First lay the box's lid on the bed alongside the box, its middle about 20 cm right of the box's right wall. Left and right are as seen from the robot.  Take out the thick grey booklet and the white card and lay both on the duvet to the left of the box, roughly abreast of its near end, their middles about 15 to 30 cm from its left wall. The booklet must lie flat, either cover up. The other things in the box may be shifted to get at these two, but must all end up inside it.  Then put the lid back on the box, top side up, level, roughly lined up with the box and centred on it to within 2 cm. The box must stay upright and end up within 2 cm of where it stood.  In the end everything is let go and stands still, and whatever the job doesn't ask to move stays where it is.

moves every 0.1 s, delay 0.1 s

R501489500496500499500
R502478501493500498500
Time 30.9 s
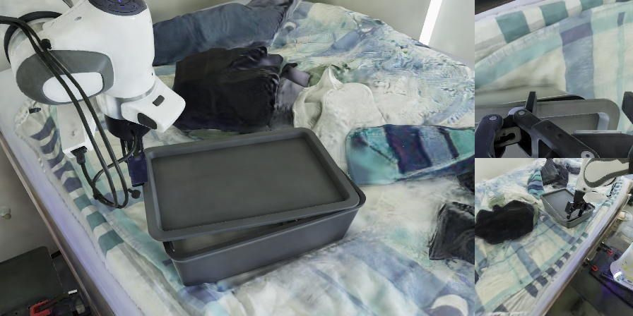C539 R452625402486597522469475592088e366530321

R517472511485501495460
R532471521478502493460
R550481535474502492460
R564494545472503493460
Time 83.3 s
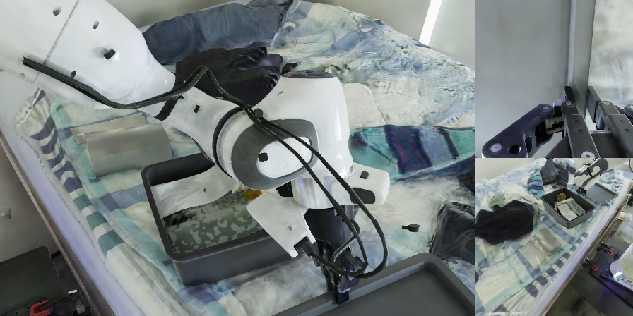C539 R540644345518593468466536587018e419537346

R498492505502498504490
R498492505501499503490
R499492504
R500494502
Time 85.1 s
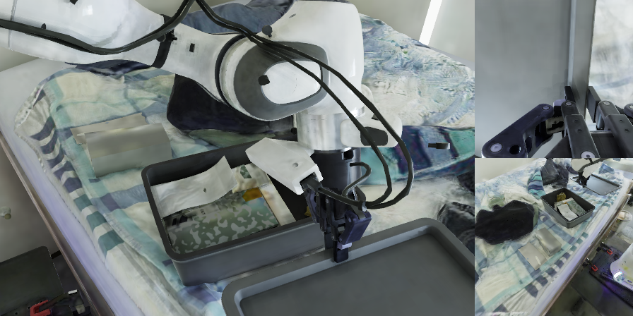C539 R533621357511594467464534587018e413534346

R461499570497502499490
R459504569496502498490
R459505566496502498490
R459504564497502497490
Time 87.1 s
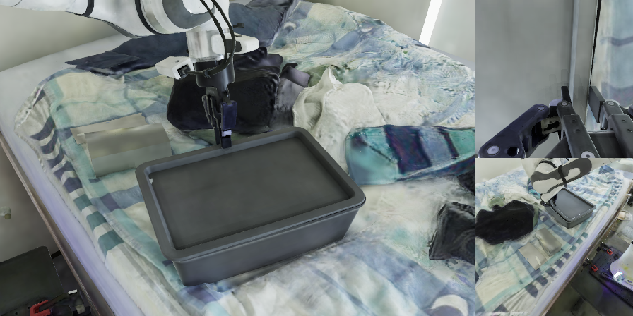C539 R494629423511593464464537586035e408536361

R505508503
R504508503
R502506503
R501503502
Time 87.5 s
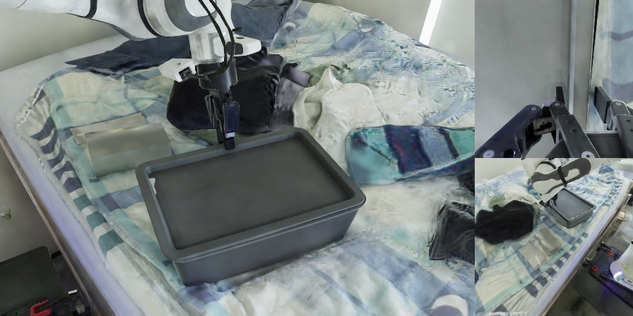C539 R496631423511593465466537586036e408537361

hold
R500498501
hold
hold
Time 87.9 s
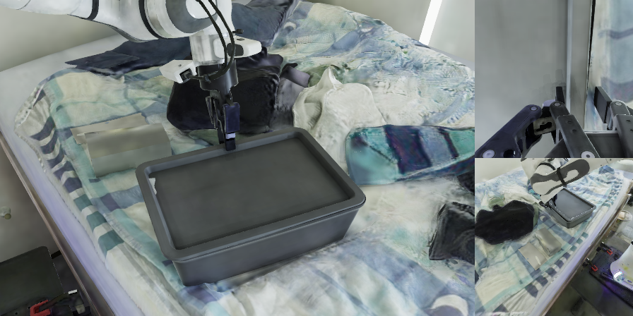C539 R496631424511593465466537586036e409537362

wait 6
R497489501
R496479502
R489463504499500500540
R481451505500499500540
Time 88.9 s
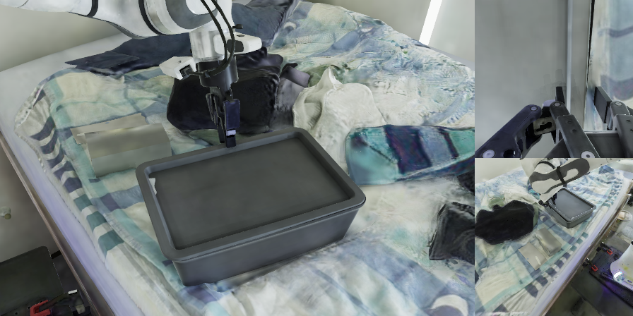C539 R496628425511593464466537586038e408537361

R470442505500499500540
R462438504500499500540
R462445502501500501531
R466454501501500501522
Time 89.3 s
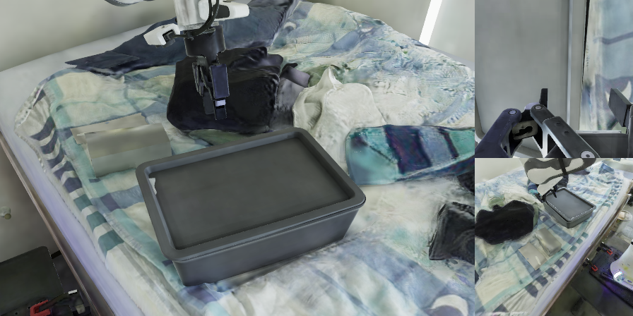C539 R487610427512592464465538586074e404534359

R478472499501501501514
R488487498500501501505
R494497498
R496501499
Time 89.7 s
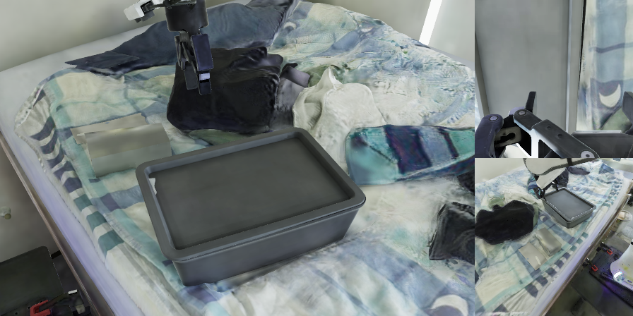C539 R483603427512593465465537586087e401533356

R496501499
R496501500
R497501500
R498501500
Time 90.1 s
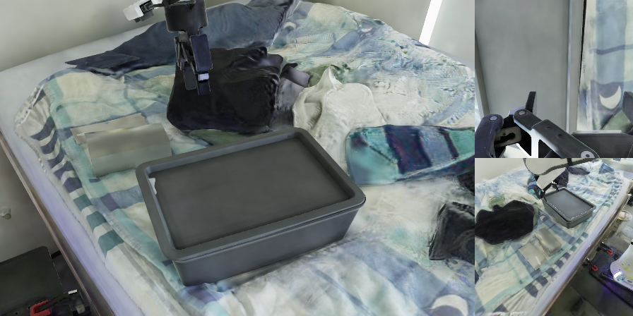C539 R482603427512593464465538586087e401533356

hold
hold
hold
hold
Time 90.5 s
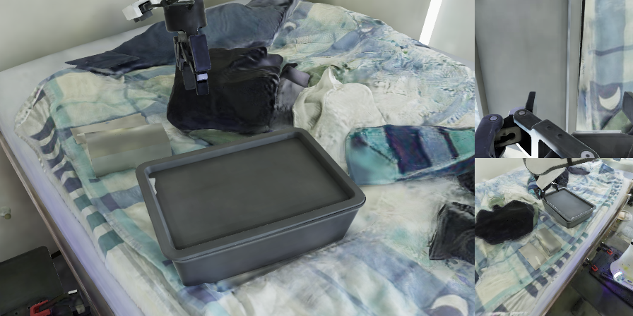C539 R482603427511593464466537586087e401533356

hold
hold
hold
hold
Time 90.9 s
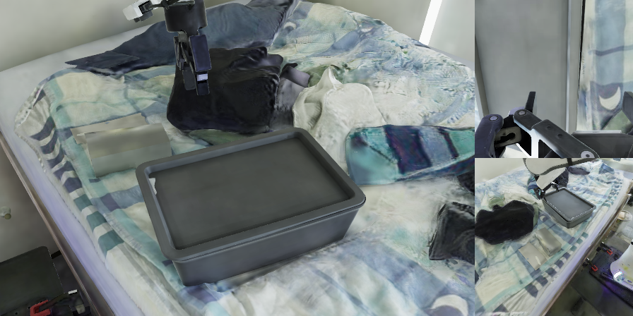C539 R482603427511593464466537586087e401533356

hold
hold
hold
hold
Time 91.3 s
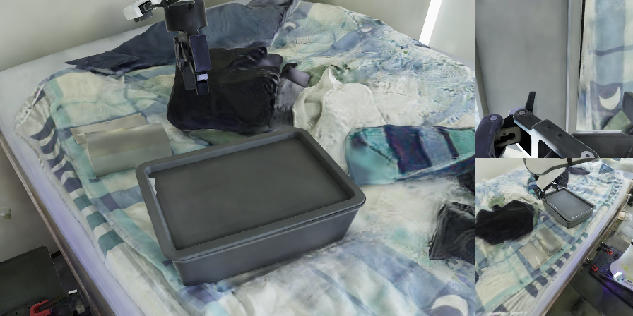C539 R482603427511593464466537586087e401533356

hold
hold
hold
hold
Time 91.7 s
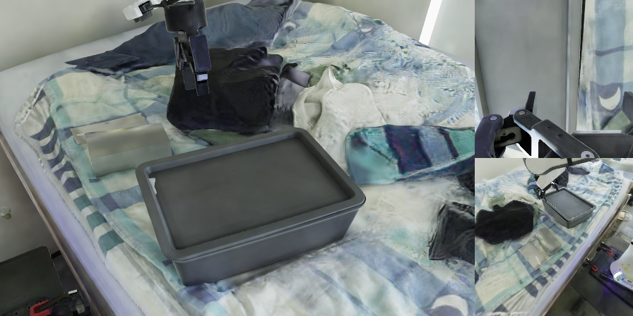C539 R482604427511593464466537586087e401533356

done
